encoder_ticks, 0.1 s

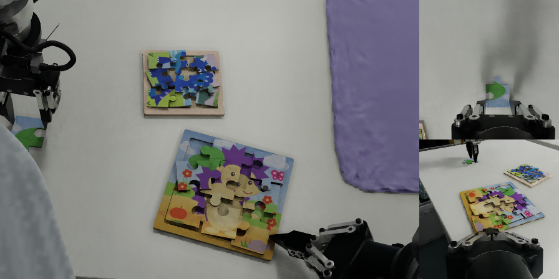R joints -35 34 -41 121 48 -22 12, 376 -1 13, 49 65 -57, 80 -60 0, 0. L joints -54 -73 146 -74 33 -38 -11, 545 300 12, 2 -3 -100, 19 98 -2, 41. Camera 6 195 851, 52 -13 -85, -7 -99 11
1645,2430,1583,3424,2591,1802,2180,0,1432,1221,3706,1208,2423,1615,1917,41

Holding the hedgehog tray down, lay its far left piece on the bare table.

1645,2429,1583,3424,2593,1798,2180,0,1432,1221,3706,1208,2423,1615,1917,54
